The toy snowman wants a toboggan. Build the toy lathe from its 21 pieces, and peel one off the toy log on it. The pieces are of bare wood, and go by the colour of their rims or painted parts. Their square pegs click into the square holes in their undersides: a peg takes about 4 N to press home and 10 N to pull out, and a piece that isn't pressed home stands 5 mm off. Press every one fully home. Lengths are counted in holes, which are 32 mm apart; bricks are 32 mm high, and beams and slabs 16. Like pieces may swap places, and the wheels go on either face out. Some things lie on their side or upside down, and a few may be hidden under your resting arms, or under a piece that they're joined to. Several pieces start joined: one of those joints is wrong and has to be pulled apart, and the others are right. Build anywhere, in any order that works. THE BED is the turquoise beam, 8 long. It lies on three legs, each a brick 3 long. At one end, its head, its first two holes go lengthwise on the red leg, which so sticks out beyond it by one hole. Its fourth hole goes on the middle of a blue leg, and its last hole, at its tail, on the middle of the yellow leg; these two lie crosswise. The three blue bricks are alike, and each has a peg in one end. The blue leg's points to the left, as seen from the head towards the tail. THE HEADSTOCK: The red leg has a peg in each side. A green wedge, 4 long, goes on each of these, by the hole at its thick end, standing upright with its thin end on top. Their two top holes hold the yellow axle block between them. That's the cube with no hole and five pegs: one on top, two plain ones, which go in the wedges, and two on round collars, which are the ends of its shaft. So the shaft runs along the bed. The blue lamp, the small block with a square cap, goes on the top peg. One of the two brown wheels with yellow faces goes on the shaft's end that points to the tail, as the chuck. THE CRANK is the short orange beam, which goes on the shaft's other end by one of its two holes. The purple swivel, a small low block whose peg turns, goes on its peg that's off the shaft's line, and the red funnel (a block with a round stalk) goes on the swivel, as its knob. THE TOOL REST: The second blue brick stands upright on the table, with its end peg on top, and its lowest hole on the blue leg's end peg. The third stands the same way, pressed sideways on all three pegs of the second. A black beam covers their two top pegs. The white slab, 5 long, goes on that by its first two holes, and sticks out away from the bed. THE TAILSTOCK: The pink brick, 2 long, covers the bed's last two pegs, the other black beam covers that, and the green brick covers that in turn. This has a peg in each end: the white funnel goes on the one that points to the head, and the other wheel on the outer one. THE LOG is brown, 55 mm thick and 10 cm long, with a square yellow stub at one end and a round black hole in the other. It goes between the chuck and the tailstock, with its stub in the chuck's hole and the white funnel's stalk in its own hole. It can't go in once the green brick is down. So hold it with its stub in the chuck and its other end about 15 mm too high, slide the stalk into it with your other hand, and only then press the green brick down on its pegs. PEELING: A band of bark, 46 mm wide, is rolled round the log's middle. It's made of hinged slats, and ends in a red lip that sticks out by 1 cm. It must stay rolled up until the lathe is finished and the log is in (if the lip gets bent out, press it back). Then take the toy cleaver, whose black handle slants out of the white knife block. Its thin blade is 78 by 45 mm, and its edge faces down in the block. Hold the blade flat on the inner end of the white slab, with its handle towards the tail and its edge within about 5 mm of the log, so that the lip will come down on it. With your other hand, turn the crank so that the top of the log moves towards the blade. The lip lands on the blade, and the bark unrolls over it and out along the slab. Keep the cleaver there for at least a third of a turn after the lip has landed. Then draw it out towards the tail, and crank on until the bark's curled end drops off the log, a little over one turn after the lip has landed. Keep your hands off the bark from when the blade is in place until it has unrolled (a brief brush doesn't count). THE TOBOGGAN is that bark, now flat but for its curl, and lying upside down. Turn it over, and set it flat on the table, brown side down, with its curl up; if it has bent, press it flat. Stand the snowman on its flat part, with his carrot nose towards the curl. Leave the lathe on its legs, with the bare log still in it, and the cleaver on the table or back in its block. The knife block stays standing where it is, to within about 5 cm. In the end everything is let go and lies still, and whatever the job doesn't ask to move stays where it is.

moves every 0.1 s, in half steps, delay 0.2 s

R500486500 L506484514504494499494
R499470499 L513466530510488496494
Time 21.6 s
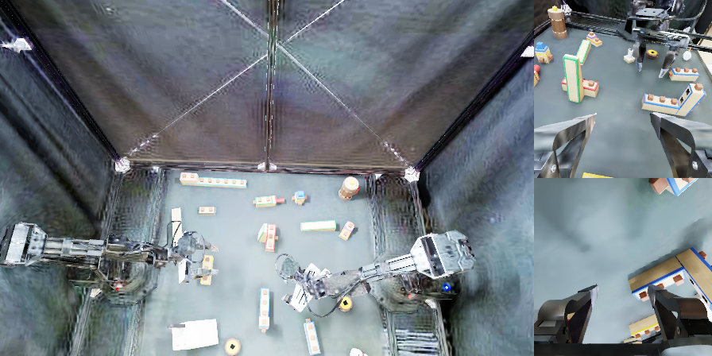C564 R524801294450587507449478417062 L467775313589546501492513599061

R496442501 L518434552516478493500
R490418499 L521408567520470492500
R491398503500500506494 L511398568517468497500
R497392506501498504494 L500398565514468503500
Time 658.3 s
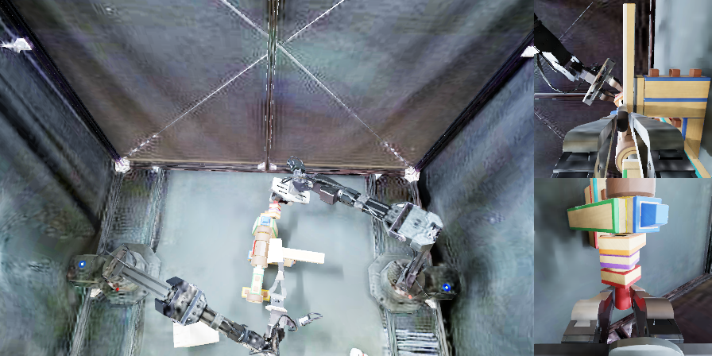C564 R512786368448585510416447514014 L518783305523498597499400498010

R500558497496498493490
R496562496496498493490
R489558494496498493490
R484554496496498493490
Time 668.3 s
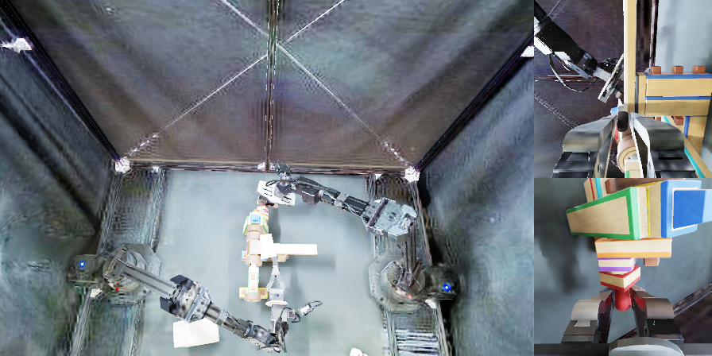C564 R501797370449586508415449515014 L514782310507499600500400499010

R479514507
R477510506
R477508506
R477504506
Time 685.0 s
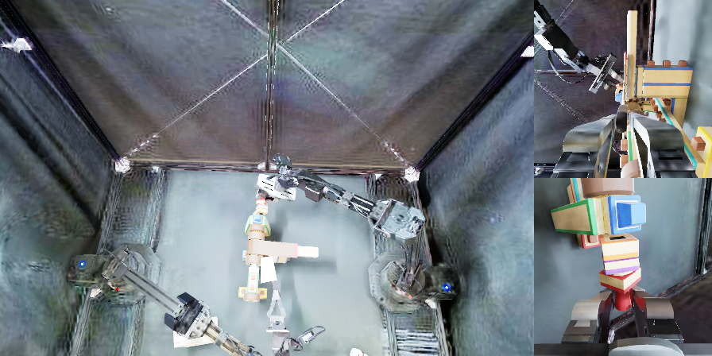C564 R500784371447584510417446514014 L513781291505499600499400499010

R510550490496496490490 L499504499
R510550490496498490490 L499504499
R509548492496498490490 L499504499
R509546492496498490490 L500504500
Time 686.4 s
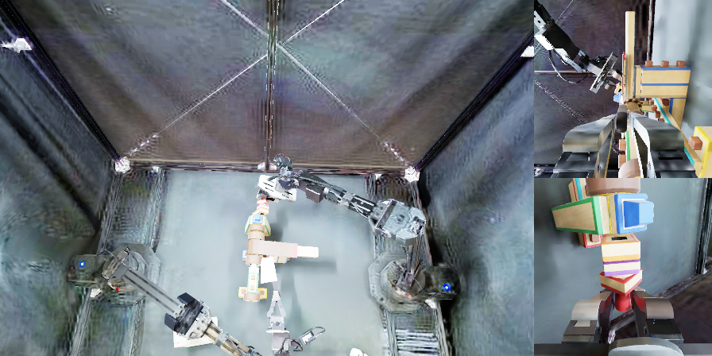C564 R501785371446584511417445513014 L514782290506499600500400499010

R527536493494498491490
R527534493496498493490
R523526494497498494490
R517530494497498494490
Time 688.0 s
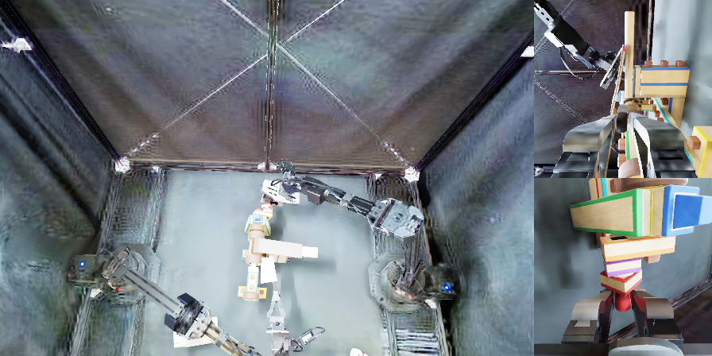C564 R505795371448585510416448513014 L513782290505499600500400499010

R497526494
R496526493
R497526494
R497522494
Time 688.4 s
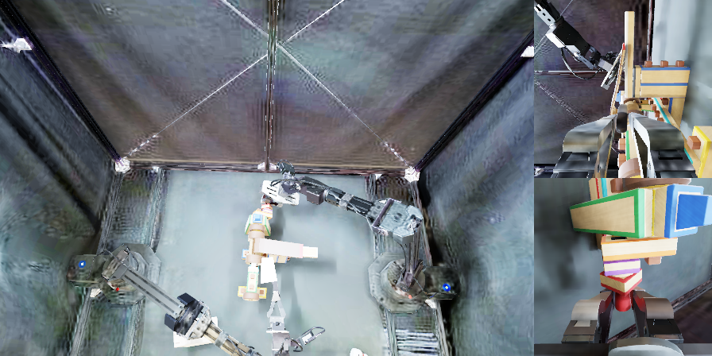C564 R504796371448585510416448513014 L513782290505499600500400499010

R497526494497498494490
R497526494497498494490
R496526493496498496490
R497524494
R497524494
R499524496
R497524494496500496490
R497524494
R497524494
R497524494
R497524494
R497524494
R497524494
R497524494
R497524494
R497524494497498494490
R497524494
R499520496
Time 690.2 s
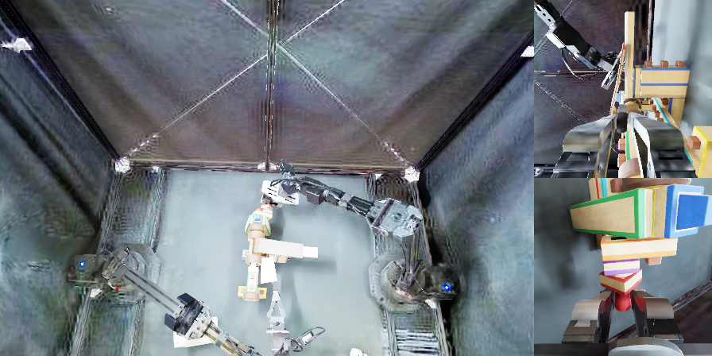C564 R504796370449585510416448513014 L513782290505499600500400499010

R499516496
R499516496
R494518497
R489522497
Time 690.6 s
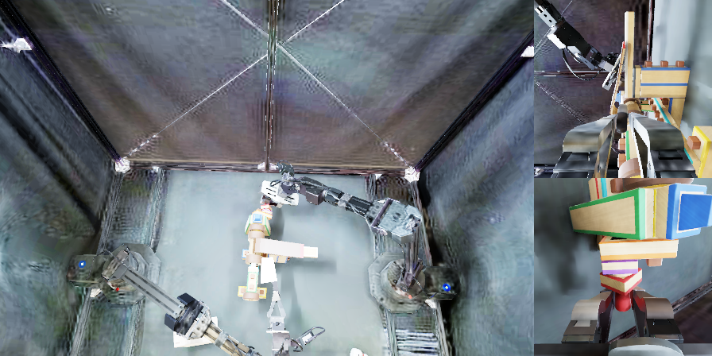C564 R504796370449585509416448514014 L513782290505499600500400499010

R483524500
R479524501
R475518500
R472516500
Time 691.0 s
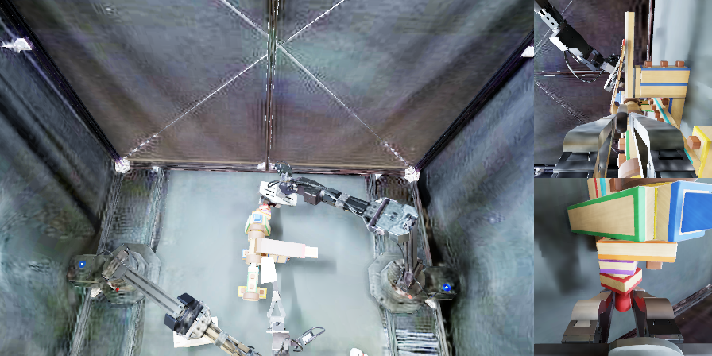C564 R502798371450586509415449513014 L513782290505499600500400499010

R472512500
R475508500
R479508498
R479504498
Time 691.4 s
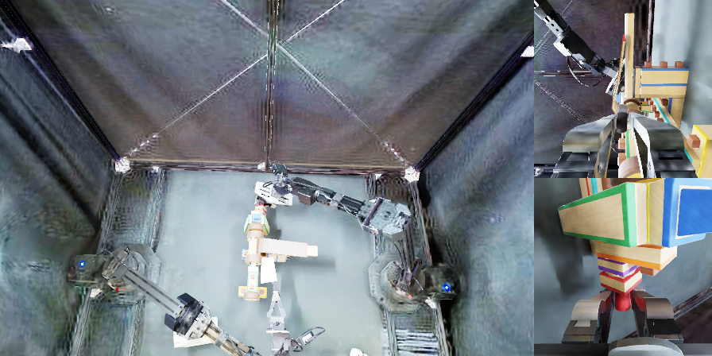C564 R499800371450586509415449513014 L513782290505499600500400499010

R479502498
R479500498
R482500498
R487500499
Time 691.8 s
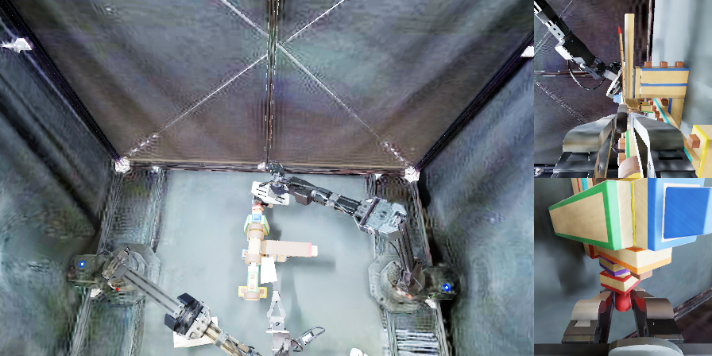C564 R496800371450586509415450513014 L513782290505499600500400499010

R492500497
R494504497
R494502497
R494502497
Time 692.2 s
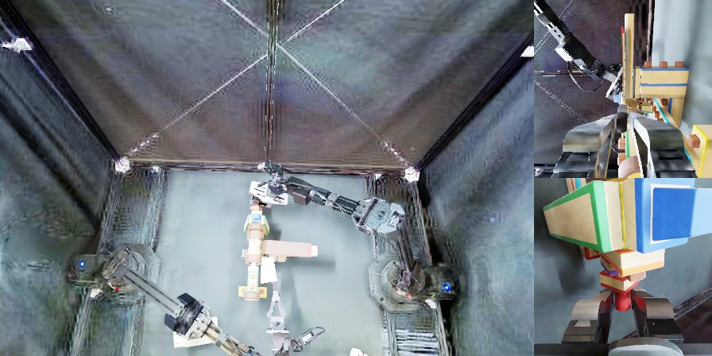C564 R495799371450586509415450513014 L513782290505499600500400499010

R494502497
R494502497
R494504497
R497502497
hold
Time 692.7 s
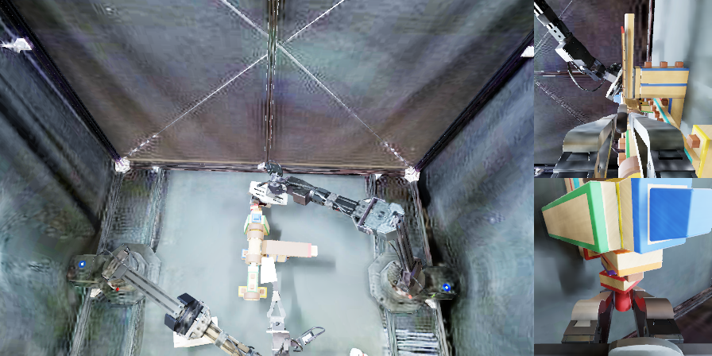C564 R495799371450586509415449513014 L513782290505499600500400499010

R501504499
R501504499
R500504497
R501504499
R501504499
R500504497
R501506499
hold
R500504497
R501506499
R500506497
R500504497
R500504497
R500504497
R500502497500500500527
R501506499499500499527
R501502499500500500520
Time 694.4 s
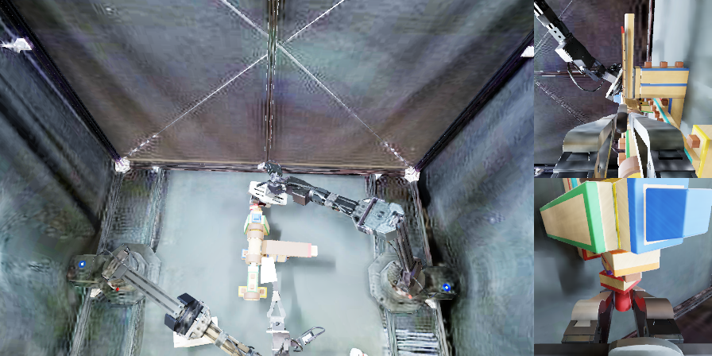C564 R494799371450586509415449513017 L513782290505499600500400499010

R501504499
R501506499
R501506499
R501506496
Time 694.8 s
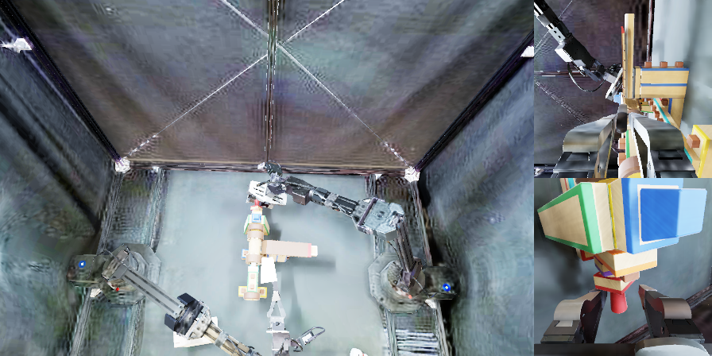C564 R494799371450586509415449514039 L513782290505499600500400499010

R509494497 L499486496
R516480496 L500474492
R530456493 L497448486494500503490
R541438493 L494428483490500507490
R548420497514490506500 L486416491474500522490
R548412500528480514500 L477416500460500534490
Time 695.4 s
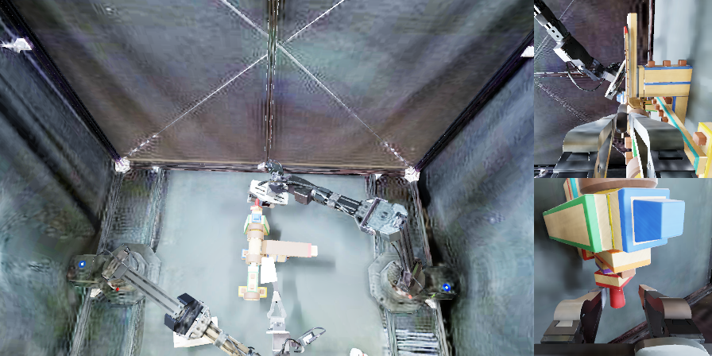C564 R496795370449586508415449514039 L513779289505500600504400500010

R544408505542472520500 L470424507452504542490
R542412506551472523500 L467432510450506546490
R548418506556474520500 L463440508452512548490
R552422505561476519500 L460442508452516545490
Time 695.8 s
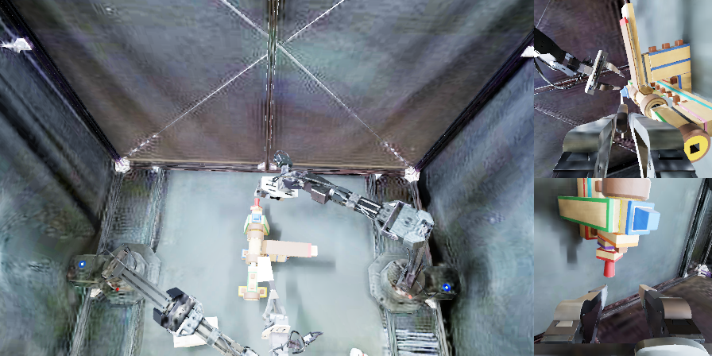C564 R502778371440578517420440492039 L510766288504524597526406522010

R561428505562480515500 L455442505452522542490
R565432506564484510500 L452444503452524542490
R565442500565486503522 L449452505452526542490
R565456495564486496522 L446460508452526542490
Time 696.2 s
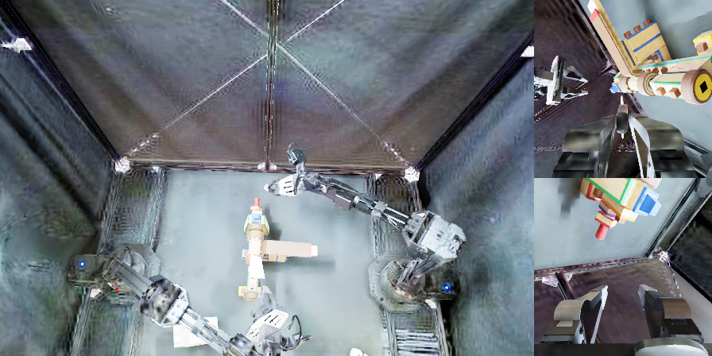C564 R511762372428560534431442456039 L503757289503551586554427542010

R557474481561480488512 L445474518450524541490
R547486471561476482500 L443486528449522542490
R533500462557474478500 L443502539449514542490
R524510456553472473500 L446514548449510542490
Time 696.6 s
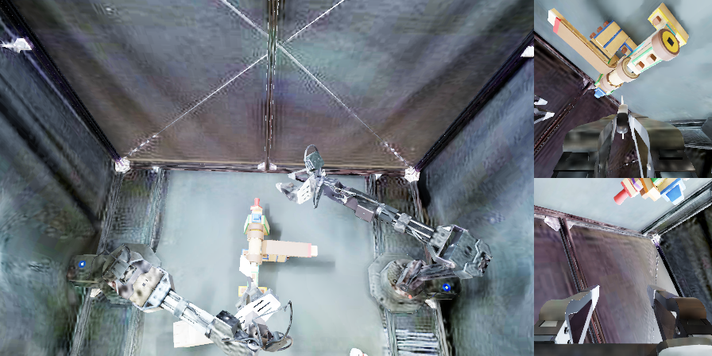C564 R521751371424544547437468429060 L494750290498574567577458549010

R516516451551470469500 L446528553447502541490
R514520449553468468500 L444534555446496539490
R512522449553466468500 L443534551442492538490
R512522449554466469500 L442530543440492534490
